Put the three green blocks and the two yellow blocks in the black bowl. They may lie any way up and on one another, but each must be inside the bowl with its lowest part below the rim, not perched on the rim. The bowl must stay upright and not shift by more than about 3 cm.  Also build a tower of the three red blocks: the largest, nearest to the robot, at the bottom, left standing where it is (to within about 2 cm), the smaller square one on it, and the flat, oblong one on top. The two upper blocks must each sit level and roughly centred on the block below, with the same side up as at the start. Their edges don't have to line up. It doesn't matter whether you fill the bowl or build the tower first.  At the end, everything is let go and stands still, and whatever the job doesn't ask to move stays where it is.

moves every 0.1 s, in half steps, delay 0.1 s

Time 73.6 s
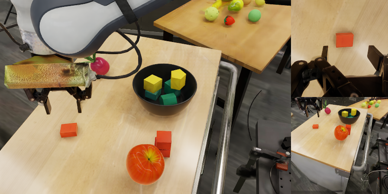C544 R452616356498600496401498490065e568519340

R489518513508500494500
R489518511508500494500
R489518511508500494500
R489518511508500494500
R487518511508500494500
R487518511508500494500
R488516509506500496500
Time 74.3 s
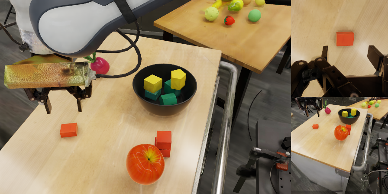C544 R452616357499600497401499490065e568519340

R490514507
R492510508
R492508508
R492508508
R494510508
R494510508
R494510508
R494510508
R494510506
R494510506
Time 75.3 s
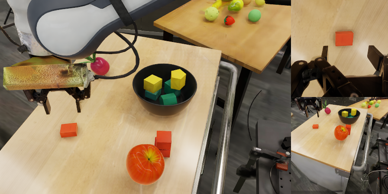C544 R451617357500600498401499489065e567520340

R494510504
R494508504
R494506506
R494506506
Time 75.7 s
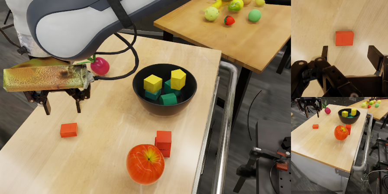C544 R451617358500600499401500489065e567520340

R494506504
R496506504
R496506504
R496506502
R496504502
R496504502
R496502502
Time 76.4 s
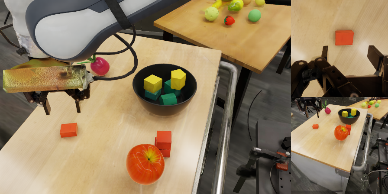C544 R451617358500600499401500488065e566521340

R498502502
hold
hold
hold
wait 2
